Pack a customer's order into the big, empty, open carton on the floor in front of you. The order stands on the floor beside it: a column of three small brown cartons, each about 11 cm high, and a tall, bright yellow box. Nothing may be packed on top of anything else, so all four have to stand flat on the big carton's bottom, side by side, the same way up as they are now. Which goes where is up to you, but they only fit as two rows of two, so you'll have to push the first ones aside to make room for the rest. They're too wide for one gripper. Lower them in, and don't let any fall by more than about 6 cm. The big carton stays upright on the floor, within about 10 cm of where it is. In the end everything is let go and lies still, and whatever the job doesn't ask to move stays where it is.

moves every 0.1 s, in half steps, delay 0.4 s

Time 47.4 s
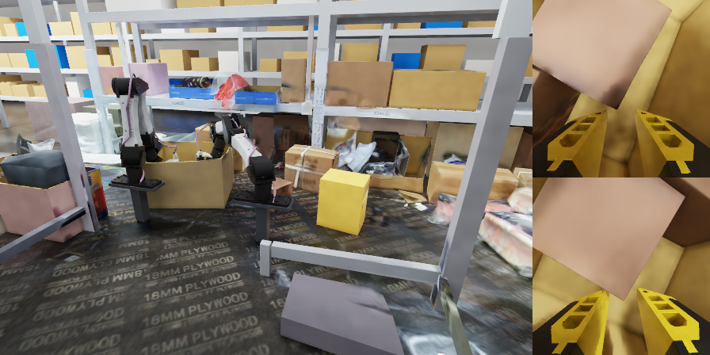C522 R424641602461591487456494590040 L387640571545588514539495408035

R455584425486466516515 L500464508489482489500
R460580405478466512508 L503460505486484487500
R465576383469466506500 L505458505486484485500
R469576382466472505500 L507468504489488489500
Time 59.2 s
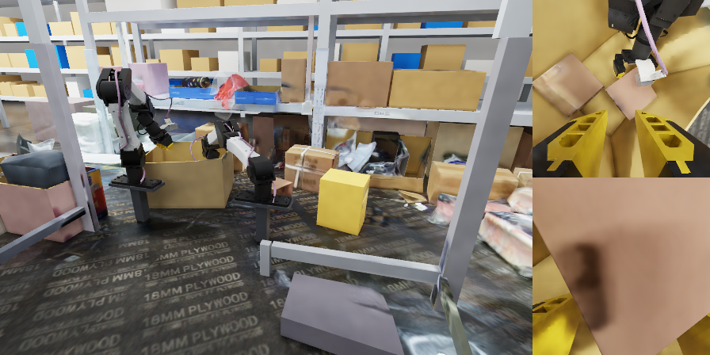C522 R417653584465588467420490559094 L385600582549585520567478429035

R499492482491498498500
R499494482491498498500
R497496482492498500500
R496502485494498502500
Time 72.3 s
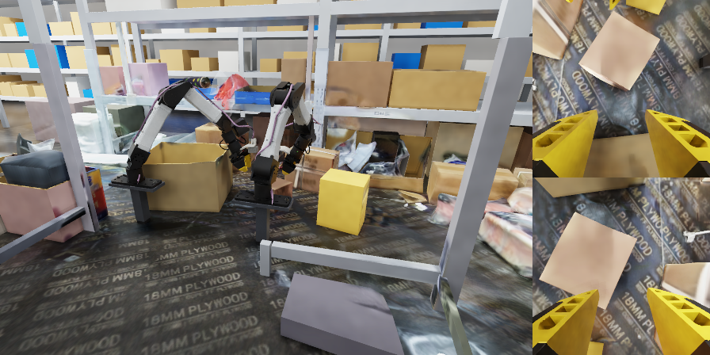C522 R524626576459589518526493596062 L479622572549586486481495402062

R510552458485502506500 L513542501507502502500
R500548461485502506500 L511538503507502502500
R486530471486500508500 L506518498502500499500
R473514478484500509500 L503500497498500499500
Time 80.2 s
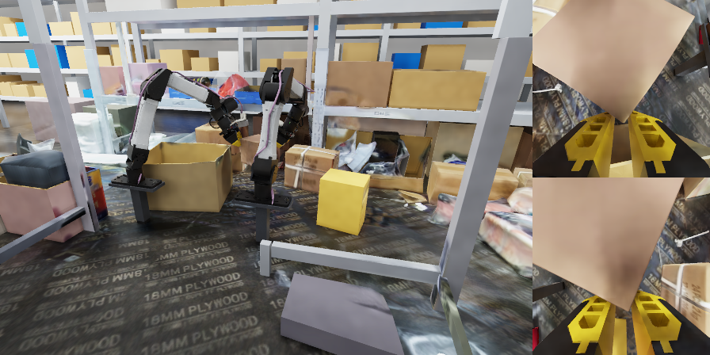C522 R514592571459590512536504593017 L470591576559579483479494402017

R397432509498492532500 L486408479498508469500
R386430516500488531500 L474412482498506469500
R374428525504484530500 L463408487500502469500
R370438526502484532500 L461410486502500468500
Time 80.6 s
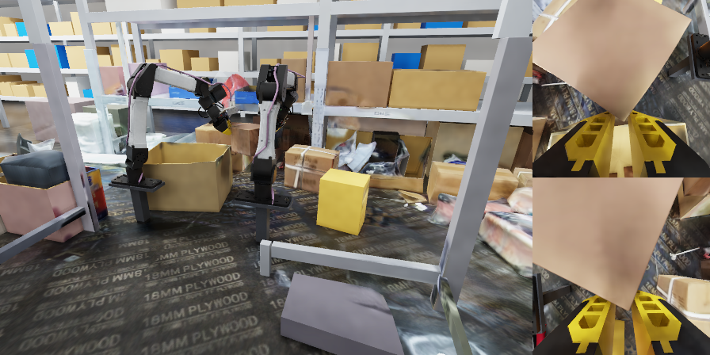C522 R503579574458590511532504595017 L459578577562577486484495401017

R369444522500482531500 L460418484502500470500
R396458515498488532500 L486432485501506471500
R394462516500486531500 L484440488501506471500
R386464516500484531500 L480446487502504470500
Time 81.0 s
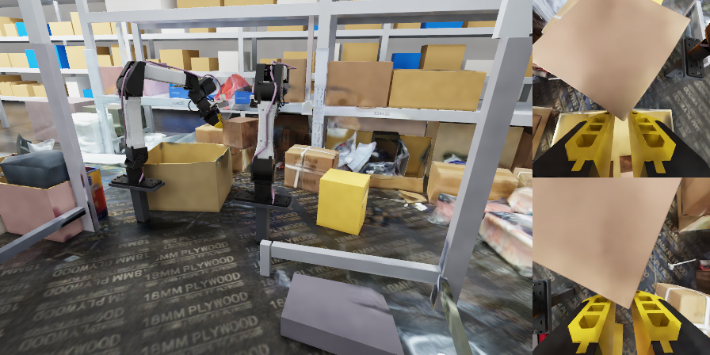C522 R493571576456589509526503596017 L449571576564576489490494401016

R369462522502478531500 L463446487502500470500
R387466520502482531500 L482446488505502472500
R388472515502480531500 L483450490507502471500
R385478512501478529500 L481458491507500471500
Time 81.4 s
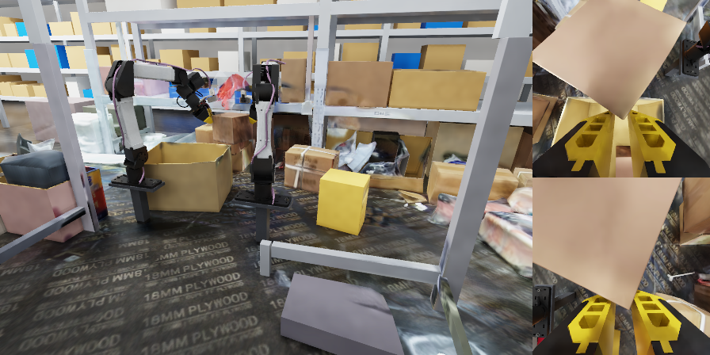C522 R482568578454589506520504598017 L438566576566575493496495400016

R368480517502474531500 L467464492507496471500
R358488519504470530500 L462468496509494473500
R360496519506468530500 L465474499513492472500
R367502515505468528500 L472480503516494473500
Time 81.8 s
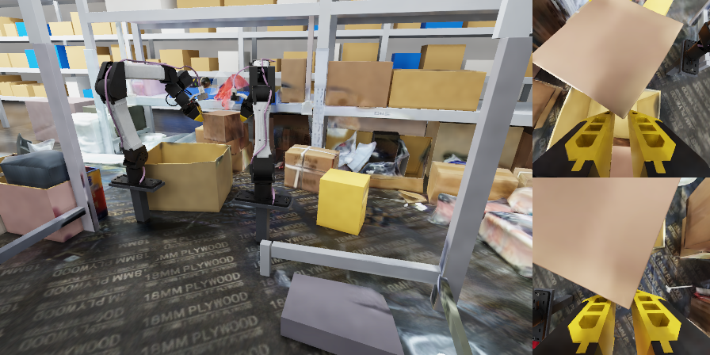C522 R472566581453588503512503599017 L428564574567574499503496400016

R373514519507466525500 L478490512518494474500
R376520525511466524500 L483494521522494475500
R377528529512464524500 L485500529525492477500
R385540527512464522500 L489508536527492478500
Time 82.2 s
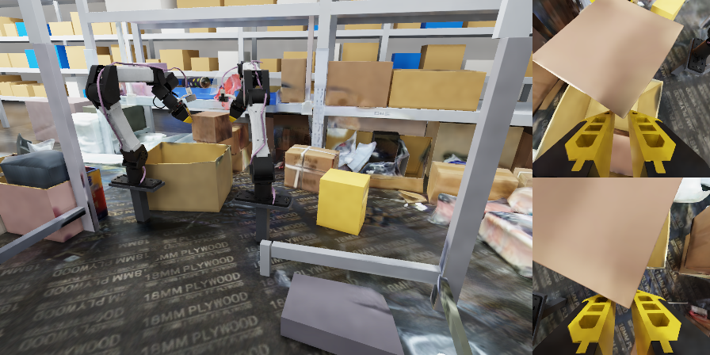C522 R458568584453588499499501600017 L415566573567574508516497401016

R391546525511466520500 L491512544528490480500
R394554522510466516500 L493518550528490482500
R409536514509472516500 L503498551528496482500
R412540511509474516500 L505502557530494482500
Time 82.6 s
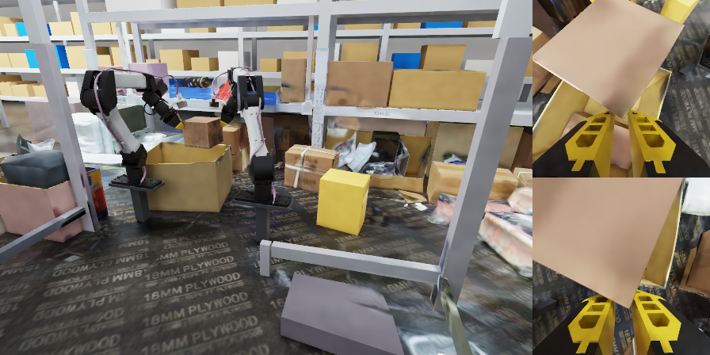C522 R447575588453588494488500599017 L406573572565574517527498404016

R413546507507474517500 L507508558530492482500
R406558506505472517500 L503522559528488482500
R413548500503474518500 L509502556526492483500
R415552500503474518500 L512504559527492485500
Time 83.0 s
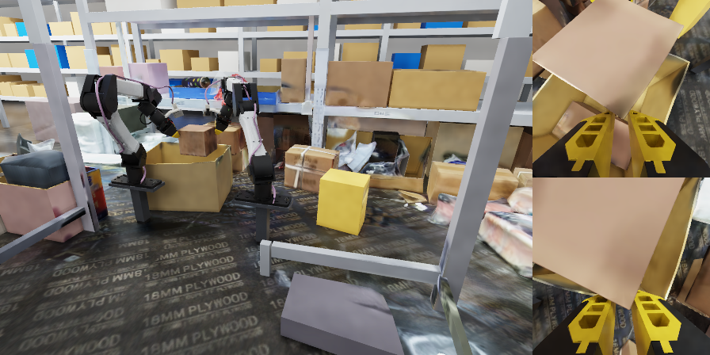C522 R439585592455589491478498598017 L400582572562575523536498407016

R417552499503474518500 L515512564529492484500
R413562500503472518500 L513530565527490485500
R415548494501476518500 L515510562525494485500
R416554489501476518500 L519506563527496486500
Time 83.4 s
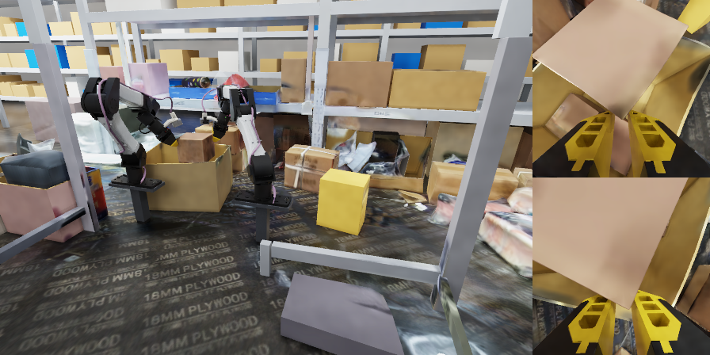C522 R435595595458590490472498596017 L397593573559576527543499410016

R418554489501476518500 L522506567532496487500
R416568487501476518500 L526520566532496487500
R418560480497478519500 L527504561531498485500
R419564476494478518500 L528506559528500488500
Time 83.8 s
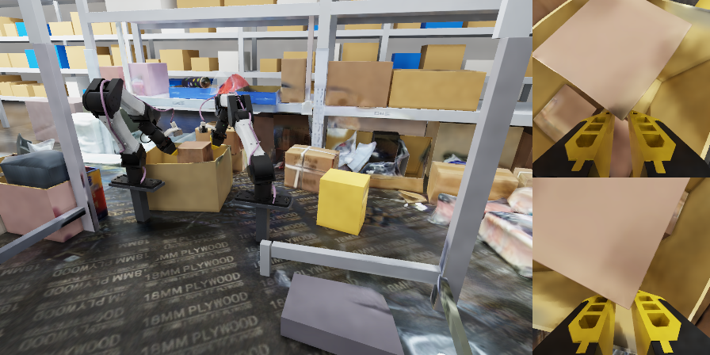C522 R433605597460591488466498594017 L396604574556578529548498413016

R419566474495478520500 L528510559528500488500
R418576472493478519500 L529524554526502489500
R417580466491480519500 L521532546522502490500
R416578464490484517500 L514532546520504490500
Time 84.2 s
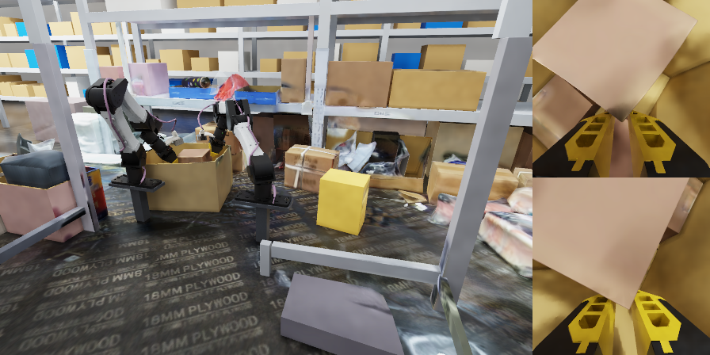C522 R430615599461591487462497593017 L394615573552580530552498415016

R424550471493486519500 L517506556526506489500
R431534475494490518500 L518496559529506486500
R436528478494492518500 L518490561529506486500
R451526488497494513500 L514494546522506488504
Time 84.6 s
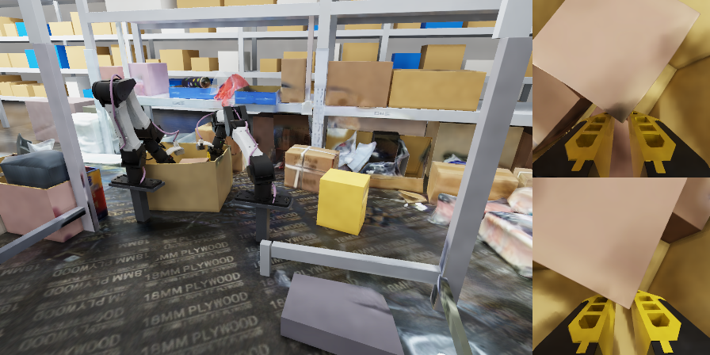C522 R428627598463592483458500591017 L393627570548584526554495416016

R464530491498496509500 L511494532516504491500
R472530495500496506500 L510494520511504493500
R474522497500498506500 L509496516509502494500
R481518497498498507519 L505498505503502495516
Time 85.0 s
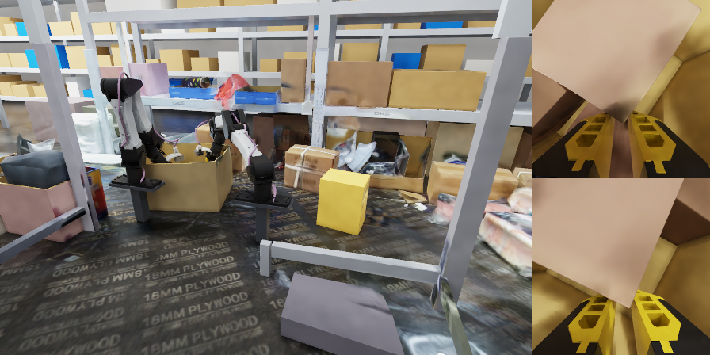C522 R426633598464592483457500590017 L392633569546586524555494417017

R492520500497500503519 L502502493497500497516
R503520505498502501511 L500504485493500498509
R510522508 L499506482492500500500
R516526506496504499500 L496508478490500501500
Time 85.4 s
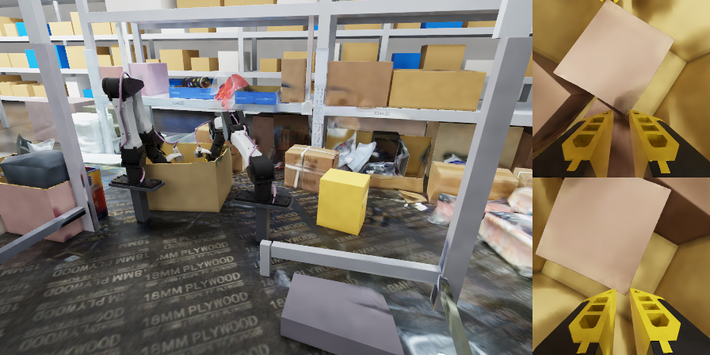C522 R425635598464592484457499590021 L392633571546585527554497416024

R520526507495506497500 L496508476488500501500
R523526508495506497500 L496510476488500503500
R519526509497506497500 L495508481490500503500
R514526507 L496508486494498502500
